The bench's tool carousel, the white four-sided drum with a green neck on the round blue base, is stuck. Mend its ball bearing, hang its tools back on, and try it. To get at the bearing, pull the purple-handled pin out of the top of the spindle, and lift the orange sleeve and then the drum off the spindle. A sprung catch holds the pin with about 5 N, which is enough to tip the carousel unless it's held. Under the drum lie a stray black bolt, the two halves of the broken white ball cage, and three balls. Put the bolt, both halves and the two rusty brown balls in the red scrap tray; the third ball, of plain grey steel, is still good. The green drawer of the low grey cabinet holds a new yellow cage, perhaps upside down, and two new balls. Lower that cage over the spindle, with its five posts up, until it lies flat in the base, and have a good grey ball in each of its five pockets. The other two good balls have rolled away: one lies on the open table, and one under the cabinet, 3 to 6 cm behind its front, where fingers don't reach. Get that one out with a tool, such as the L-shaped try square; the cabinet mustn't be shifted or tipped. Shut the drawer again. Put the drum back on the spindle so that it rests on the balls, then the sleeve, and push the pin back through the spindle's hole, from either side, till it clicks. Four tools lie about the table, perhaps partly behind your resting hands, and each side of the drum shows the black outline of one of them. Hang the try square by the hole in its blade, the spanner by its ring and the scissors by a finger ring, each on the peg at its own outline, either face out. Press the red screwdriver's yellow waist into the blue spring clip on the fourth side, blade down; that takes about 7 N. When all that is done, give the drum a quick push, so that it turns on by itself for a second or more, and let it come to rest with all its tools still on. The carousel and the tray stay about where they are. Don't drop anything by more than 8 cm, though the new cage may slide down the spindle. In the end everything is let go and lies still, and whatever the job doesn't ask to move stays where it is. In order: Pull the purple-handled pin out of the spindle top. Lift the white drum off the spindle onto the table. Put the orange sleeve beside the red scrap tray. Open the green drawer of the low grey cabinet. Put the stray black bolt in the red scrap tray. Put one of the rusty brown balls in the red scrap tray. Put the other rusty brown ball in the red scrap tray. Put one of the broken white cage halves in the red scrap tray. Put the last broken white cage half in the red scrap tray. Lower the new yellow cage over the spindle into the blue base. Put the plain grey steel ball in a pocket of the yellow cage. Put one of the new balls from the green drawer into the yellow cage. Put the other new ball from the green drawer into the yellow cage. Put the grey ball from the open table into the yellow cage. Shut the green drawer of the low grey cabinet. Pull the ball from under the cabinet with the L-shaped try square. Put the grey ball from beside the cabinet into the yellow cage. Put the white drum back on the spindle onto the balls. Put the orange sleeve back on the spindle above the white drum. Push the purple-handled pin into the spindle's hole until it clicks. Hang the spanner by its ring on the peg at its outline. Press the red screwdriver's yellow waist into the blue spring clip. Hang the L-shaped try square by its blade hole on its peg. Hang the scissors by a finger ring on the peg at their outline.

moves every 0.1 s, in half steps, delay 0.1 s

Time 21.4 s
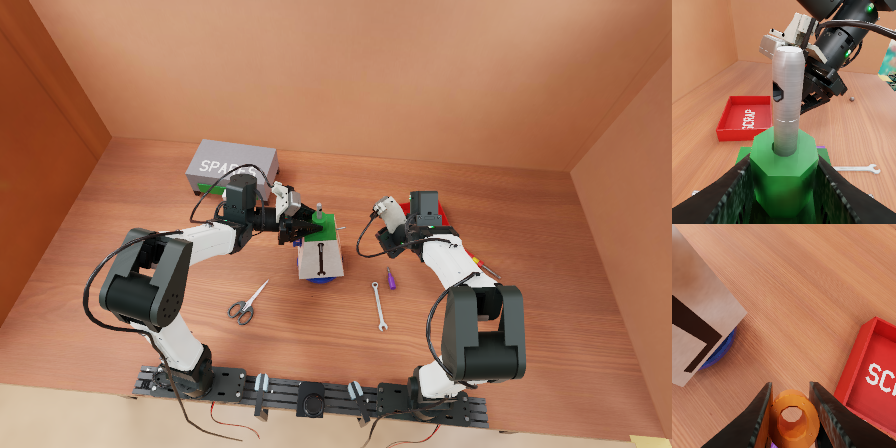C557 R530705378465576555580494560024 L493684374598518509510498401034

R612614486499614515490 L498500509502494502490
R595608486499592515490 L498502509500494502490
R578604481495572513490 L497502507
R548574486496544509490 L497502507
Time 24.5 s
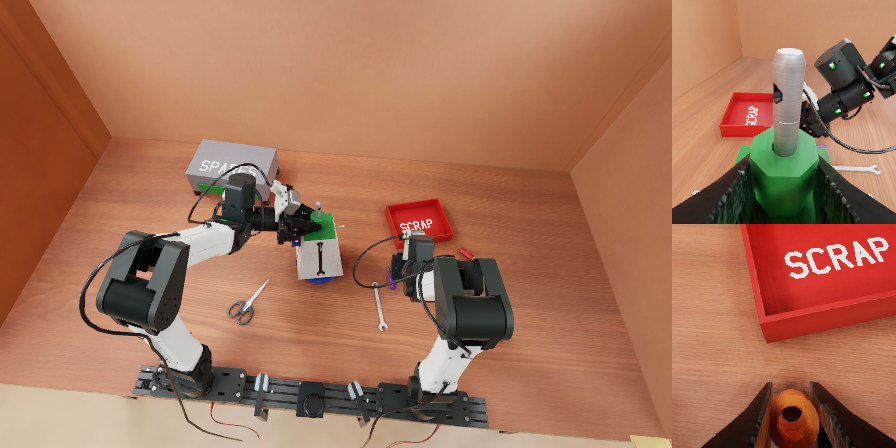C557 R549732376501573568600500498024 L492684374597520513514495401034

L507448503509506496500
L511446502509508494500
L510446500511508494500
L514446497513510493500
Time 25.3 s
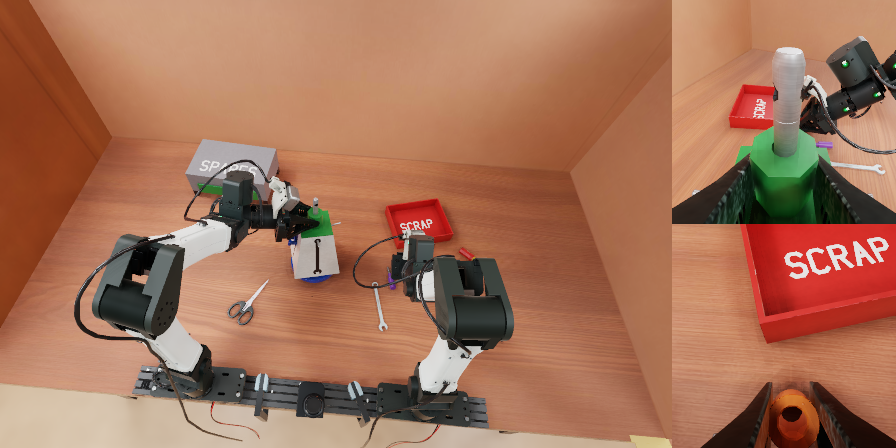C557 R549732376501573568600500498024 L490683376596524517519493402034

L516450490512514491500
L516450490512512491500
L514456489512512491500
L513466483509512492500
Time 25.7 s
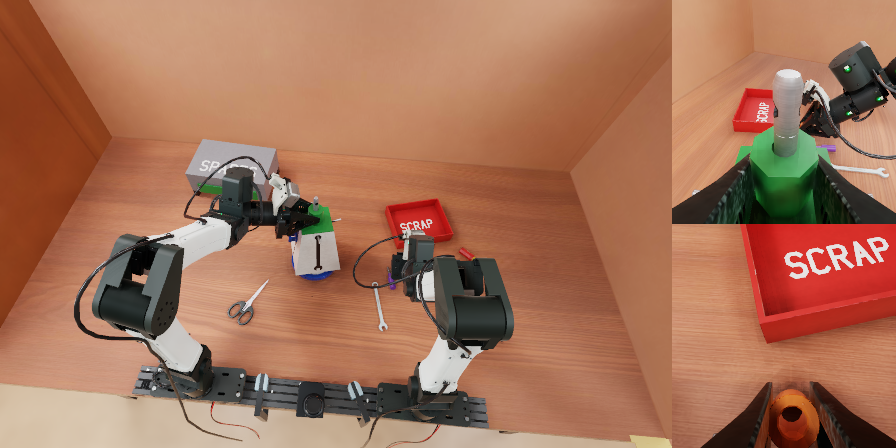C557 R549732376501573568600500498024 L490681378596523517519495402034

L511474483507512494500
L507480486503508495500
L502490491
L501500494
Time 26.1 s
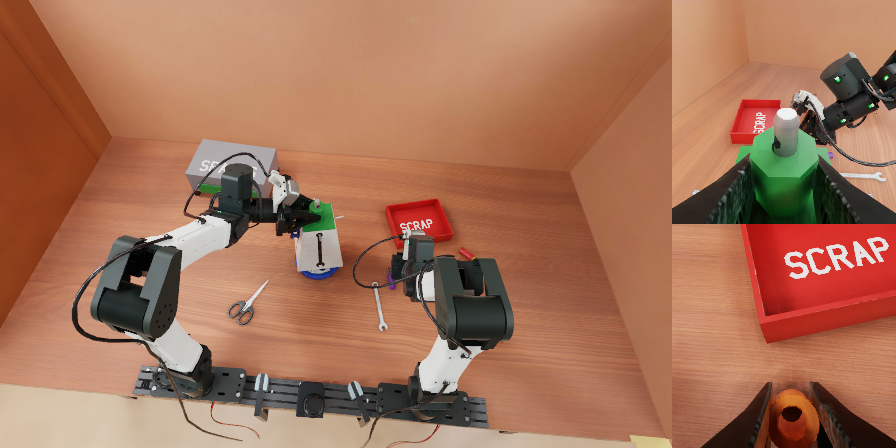C557 R549732376501573568600500498024 L492677376597520514515498401034

L500506498
L500508498
L500508498
L500490500498500502500
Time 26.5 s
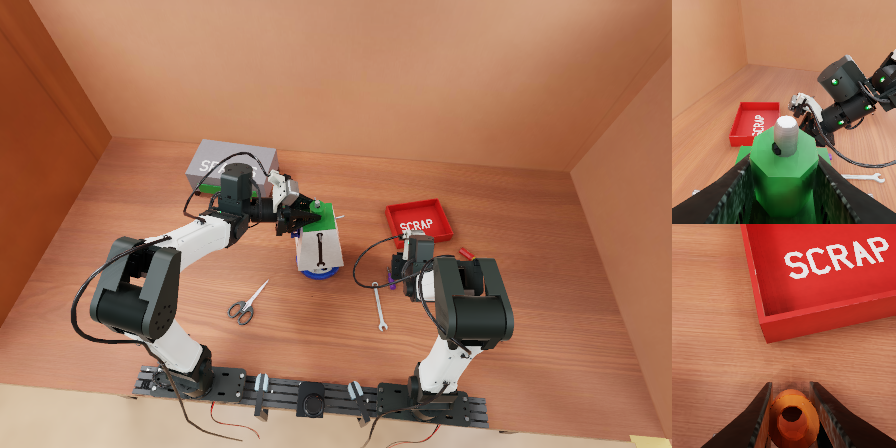C557 R549732376501573568600500498024 L492676376597519514514499401034

L500474500
L500446500
L500424500502500502500
L500410498
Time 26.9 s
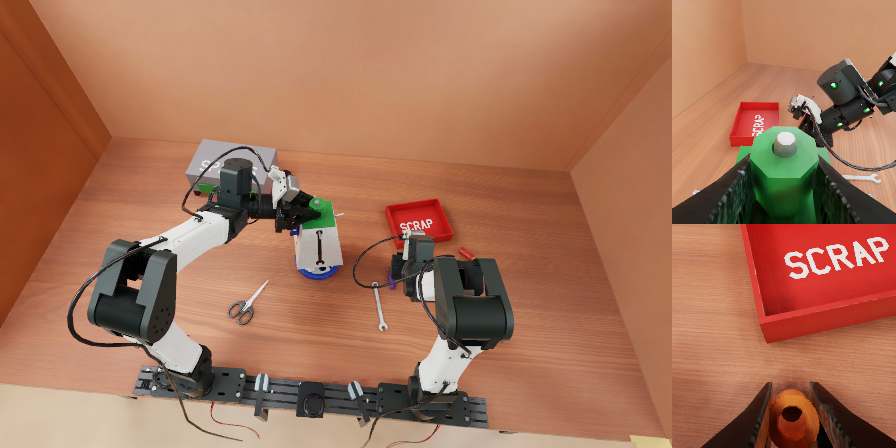C557 R549732376501573568600500498024 L492672376597521514514498401034

L500406498
L500408500
L500410500
L503420505500500502500
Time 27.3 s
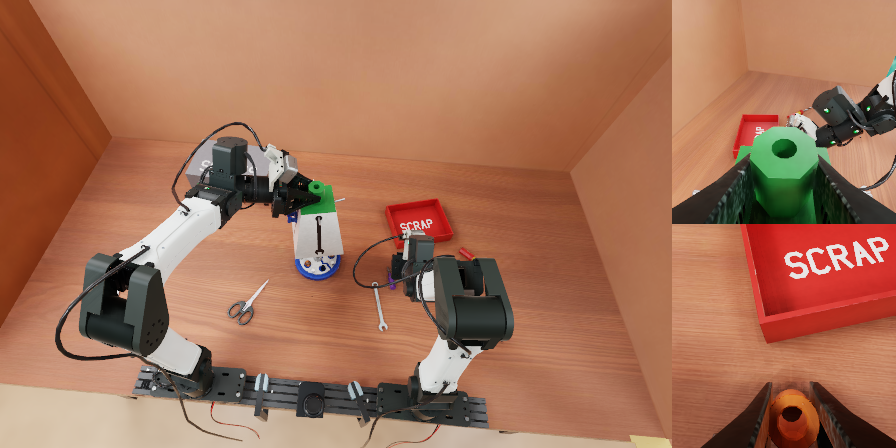C557 R549732376501573568600500498024 L491658376597522514515497401034

L504426509
L504430511500500500500
L505440515498500500500
L505436515
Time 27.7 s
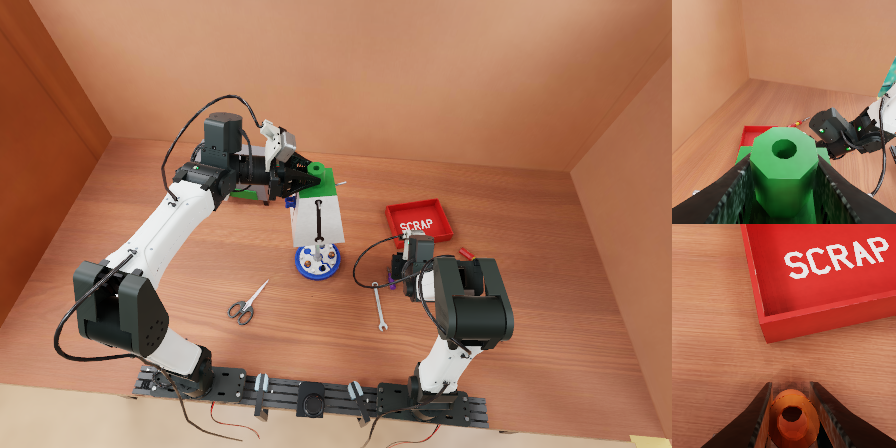C557 R549732376501573568600500498024 L491643376597522514515497401034

L506434517
L505434515
L505434513
L505442513498500500500
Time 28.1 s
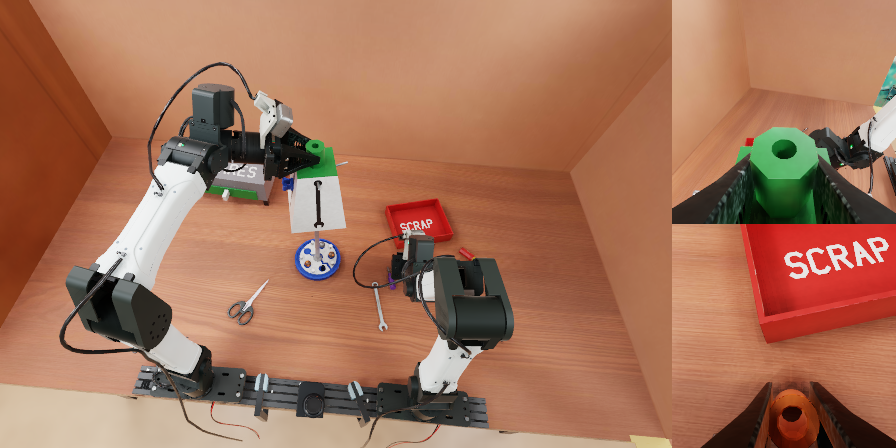C557 R549732376501573568600500498024 L491627376597521514515498401034

L505452513
L505472513494500501500
L505486513492500502500
L506508517491500504500
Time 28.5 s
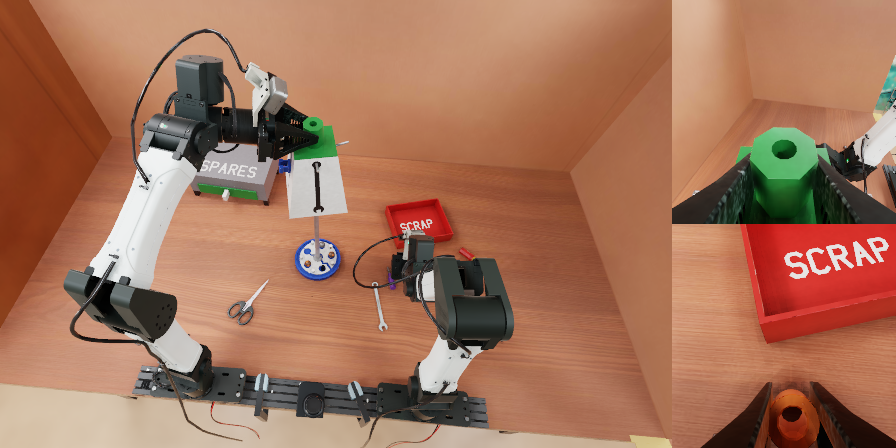C557 R549732376501573568600500498024 L491614374597519515515502401034

L507522521491500504500
L507530525491500504500
L508534527490500502500
L507532525490500502500
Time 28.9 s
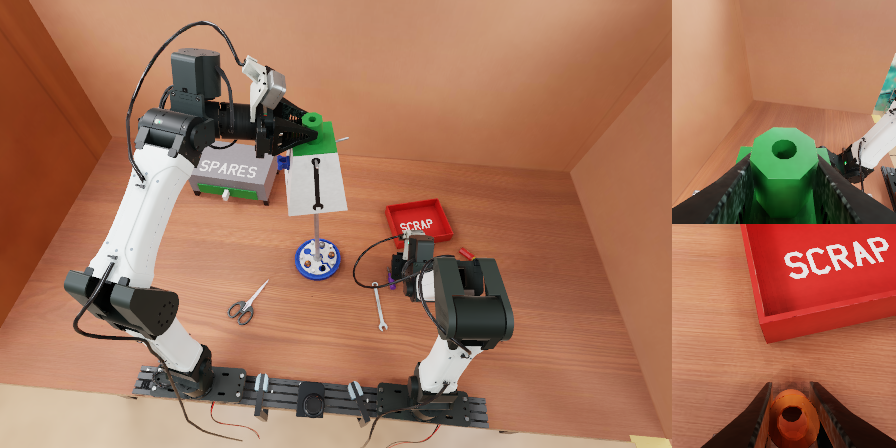C557 R549732376501573568600500498024 L491612374597519515515502401034

L507532523490500502500
L507532521489500504500
L505524513493500504500
L501512506
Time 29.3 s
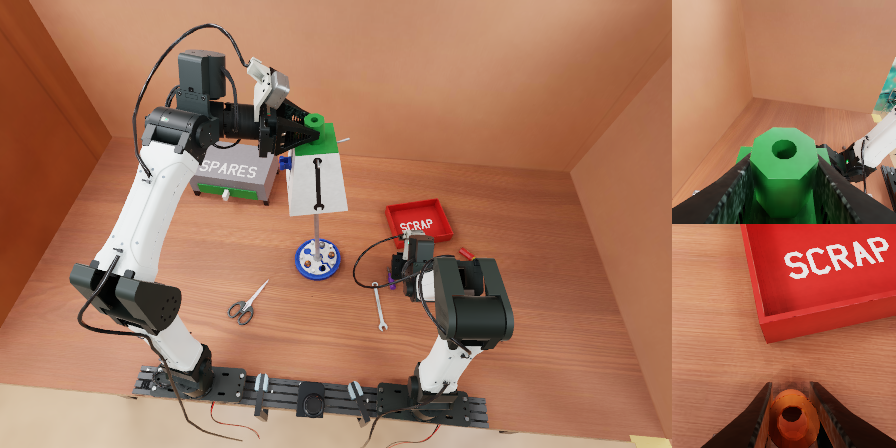C557 R549732376501573568600500498024 L492616377597522514515497401034

hold
L499494494
L499494494
R500500500500500500523 L485484515502498498490
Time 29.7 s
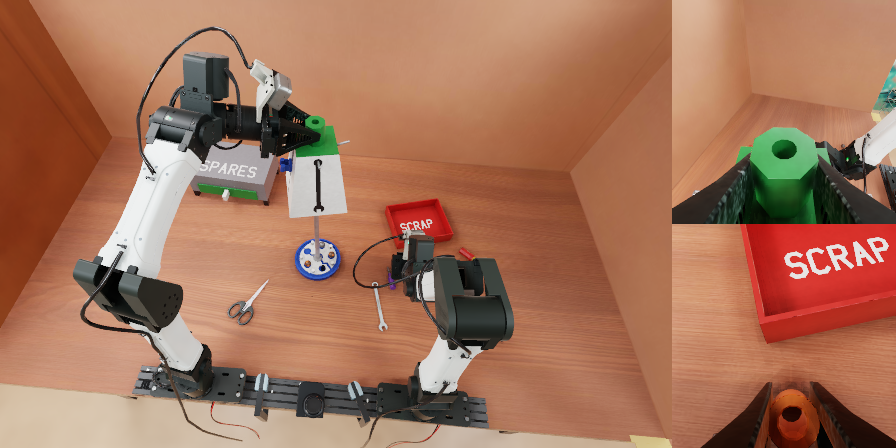C557 R549732376501573568600500498024 L492617377597522514515498401034

R500500500500500500523 L471476535503494497490
R501456514506500501514 L455480567503484497490
R500410529515500501500 L437494597502474500490
R497396515508500500500 L446528600496468501490
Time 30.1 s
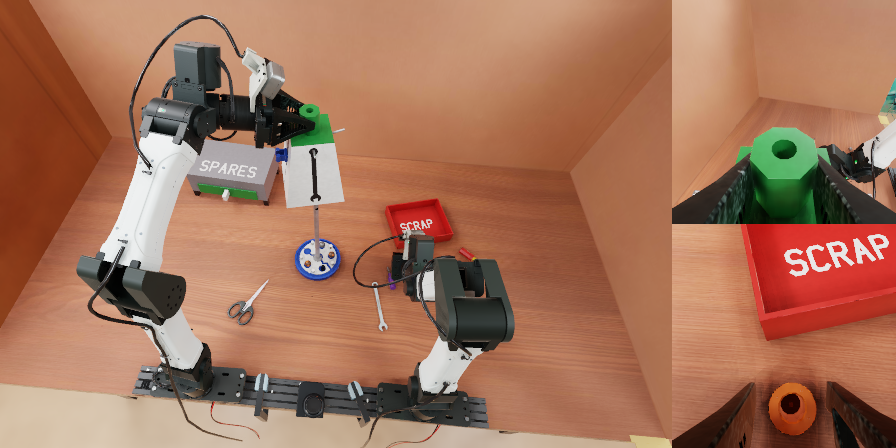C557 R549730376501574567600500498045 L488613383596520519519500402034

R492408491498500500500 L460554592494464501490
R492458461487500499500 L488592586488458501490
R493488450485500499500 L503622583482450500490
R495498466492502500500 L512630577484438499490
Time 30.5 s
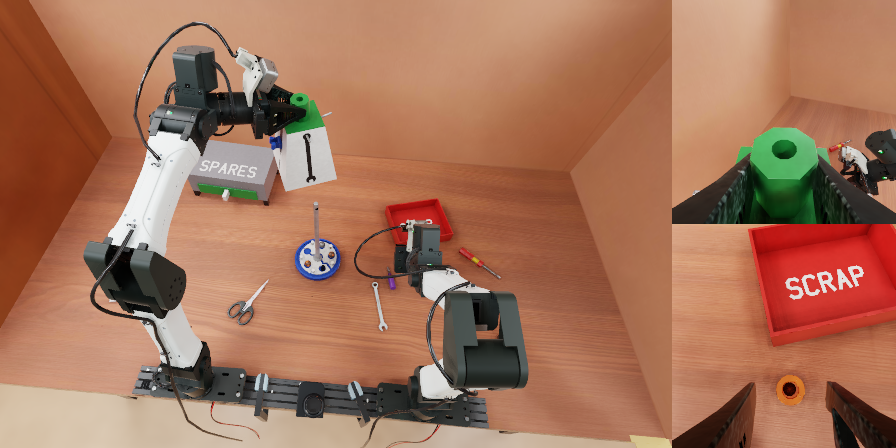C557 R548718373501576565600500499045 L483623400592519535535504406034

R498502480 L521628569485432497490
R497508484 L523638569484428499490
R499512484494502499500 L519648578484422499490
R499512484494502499500 L510648584488422501490
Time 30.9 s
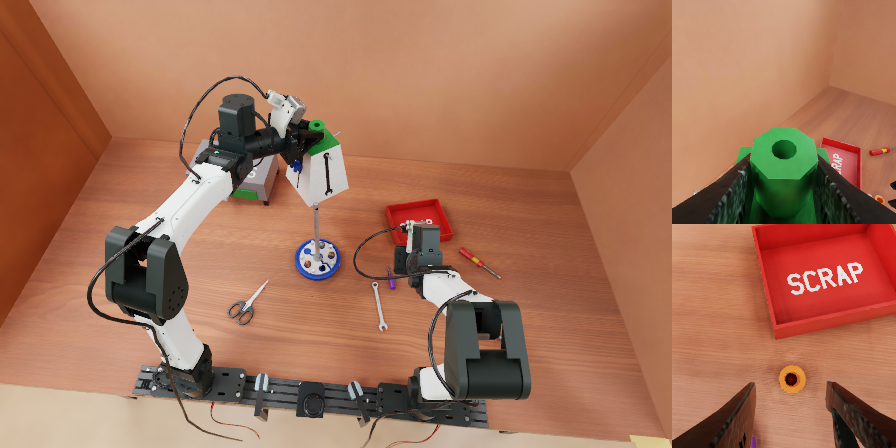C557 R548717371501576564600499499045 L491647410580521556557501418034

R499510486 L505658591490422502490
R499508488 L496668585486426503490
R500506490 L490664576488432503490
R501506494 L479628554494448501490
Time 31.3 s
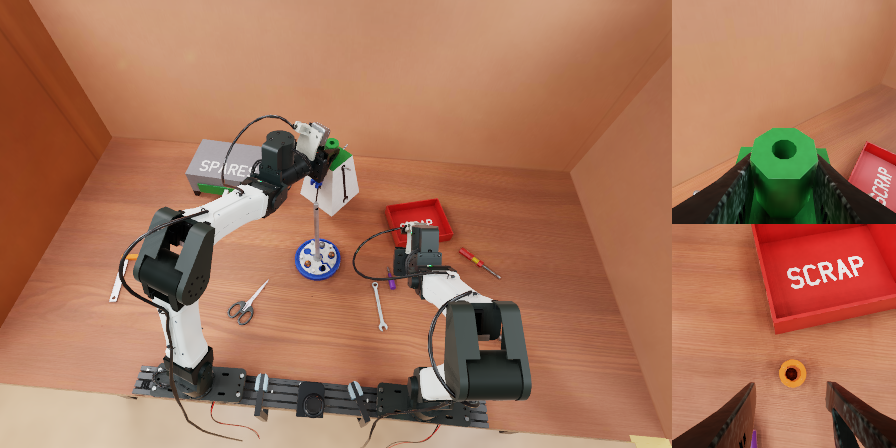C557 R548718370502578563600499498045 L499675422559524577580500439034

R500502498 L471594537498460498490
R500502498 L468556523502470498490
L473534518503478497490
L479526515503482497490
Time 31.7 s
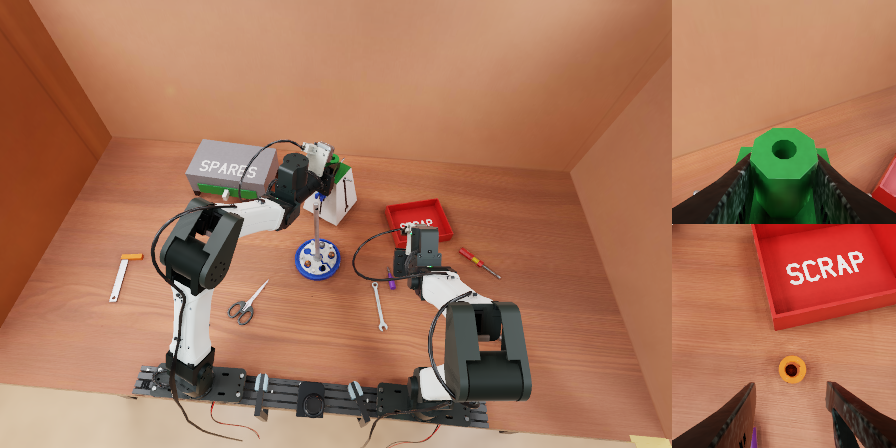C557 R548718370502578562600499498045 L498687425551524582585500447034

L482526512502484498490
L481524508500486498490
L481522506498486498490
L481514506498486498490
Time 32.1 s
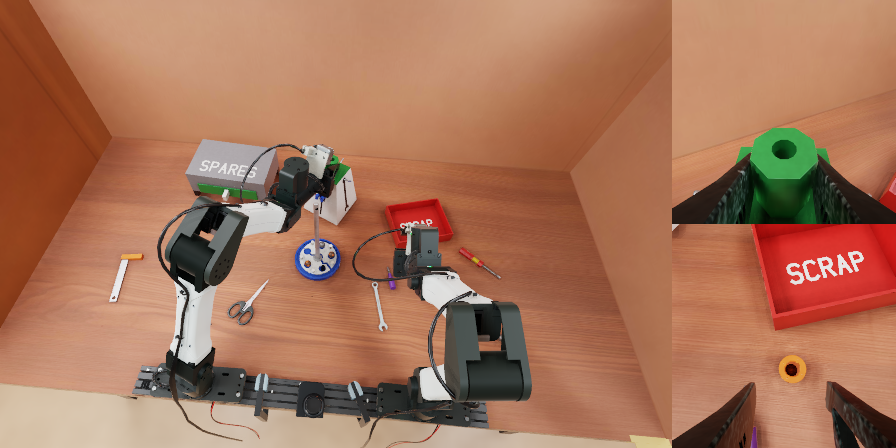C557 R548718370502578562600499498045 L498689426550523583586500448034

L481508506500486498490
L481506506500486498490
L483506506500486500490
L485506505500488500490
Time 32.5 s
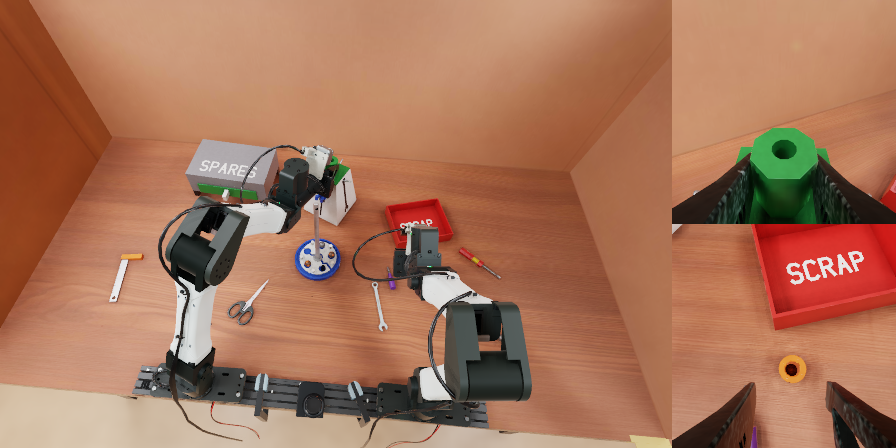C557 R548718370502578562600499498045 L498690426549523584586499450034

L488506503500492500490
L492504502
hold
hold
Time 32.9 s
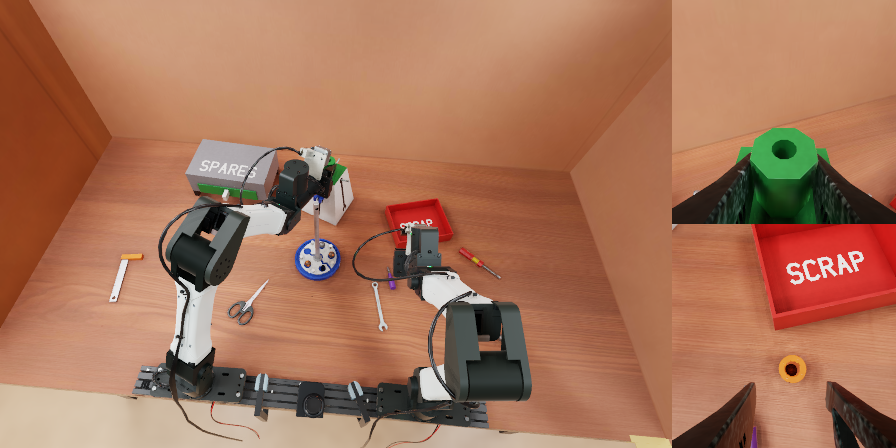C557 R548718369502578562600499498045 L496691427545522586589499454034

hold
hold
L500502500500500500527
L500502500500500500527
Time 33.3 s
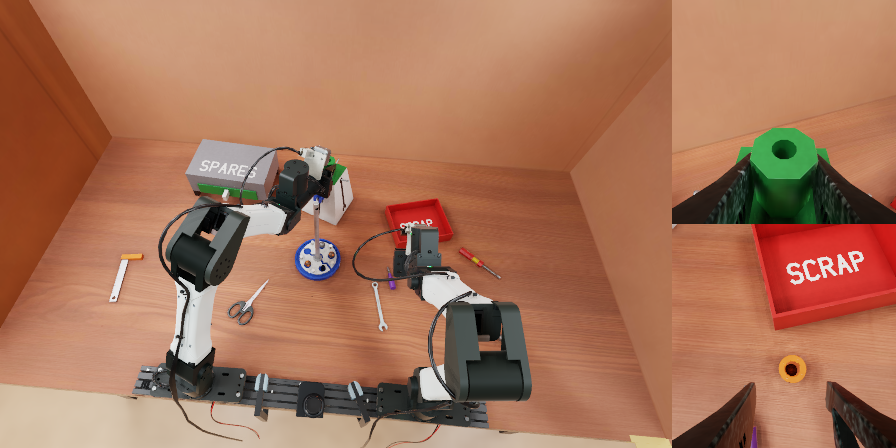C557 R548718369502578562600499498045 L496690427545521587589499454039

L500514498495500503516
L499518496493500504500
L500516498495500503500
L500510498
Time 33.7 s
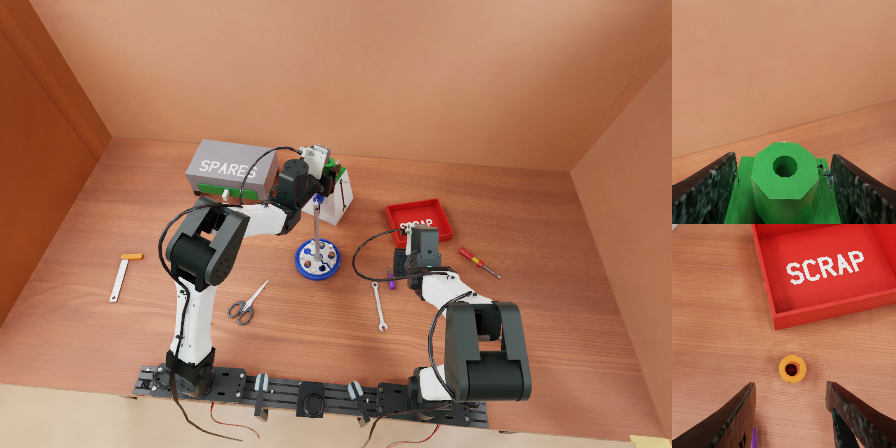C557 R548718369502578562600499498045 L496689427545521587589499454059

L493488485500500500500
L486470474504500499500
L477468458
L470476447
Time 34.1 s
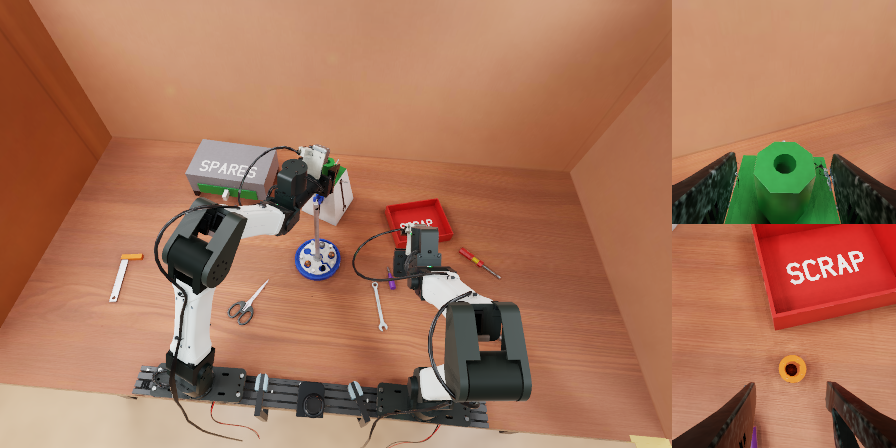C557 R548718369502578562600499498045 L495687425545520587589499454059

L452496437498498502500
L434510430495496507500
L400534435488492511495
L372552446483488516495
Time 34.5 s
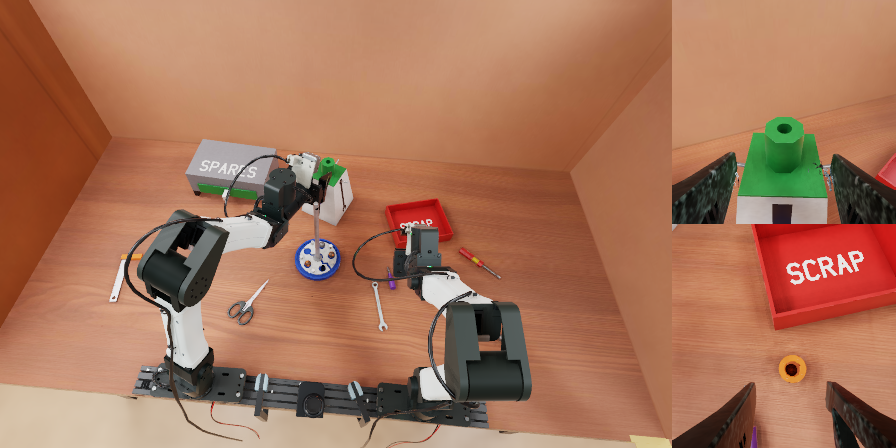C557 R548718369502578562600499498045 L488684414545521587589499454058

L347574461476482520491
L345586465472482520493
L352586468469482519490
L354586470469484517493
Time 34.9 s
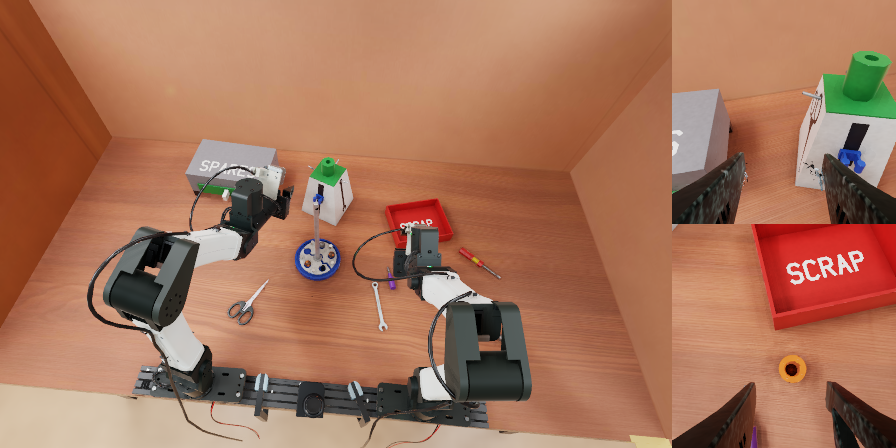C557 R548718369502578562600499498045 L463694408530536588594502467047

L355596472466484513495
L356610469461486510500
L359602481466488505500
L361594493470490502500
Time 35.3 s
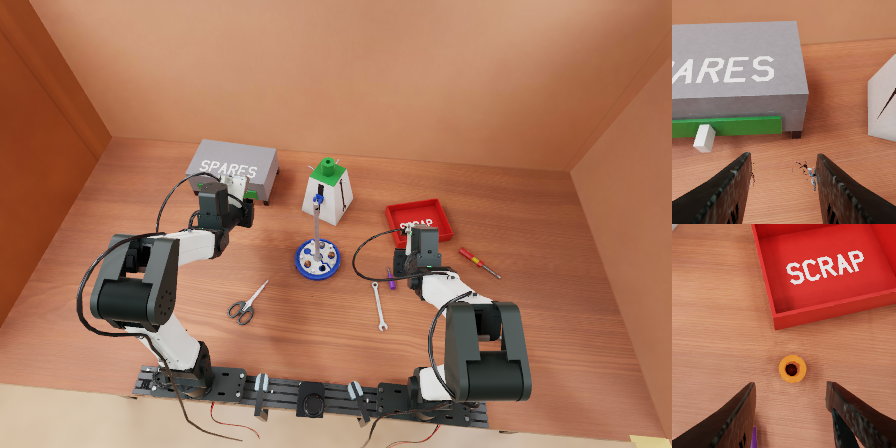C557 R548718369502578562600499498045 L436706405514553583598503481040

L389588505473496500500
L417568522482502500500
L462546535489506498500
L491538537491508498500
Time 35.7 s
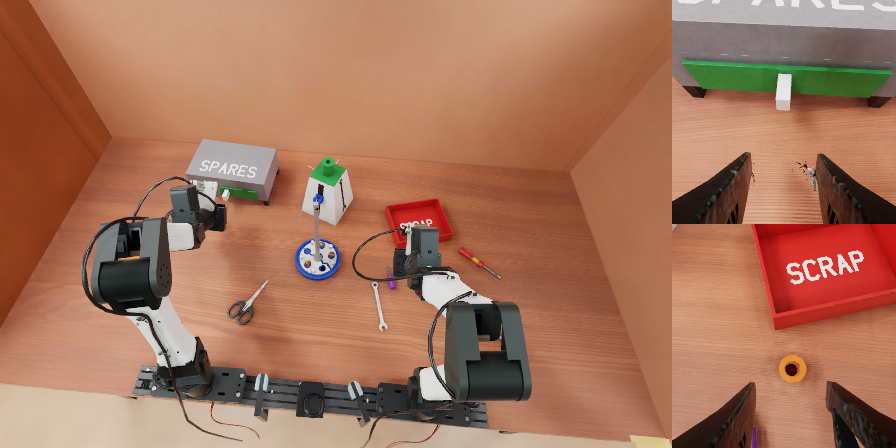C557 R548718369502578562600499498045 L416718407507564576599501490040

L507528523495508497500
L506522509496506499500
L506522499496506499500
L506520499496506499500
